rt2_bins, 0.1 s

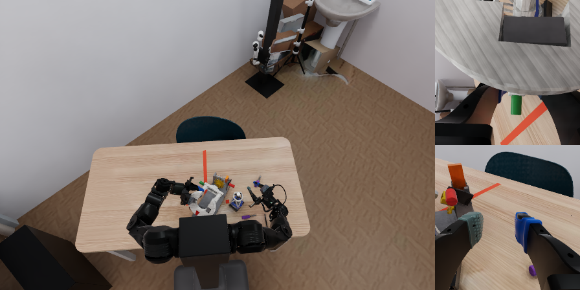R 300 -235 115, 81 58 -10, 58 -81 1, 34. L 276 22 146, -2 -90 -43, -45 39 -80, 24. Camera -162 -38 1334, 50 -3 -86, -8 -100 -1

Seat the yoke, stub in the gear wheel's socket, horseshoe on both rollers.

0 128 128 128 128 128 128 165 128 127 128 128 128 128 255
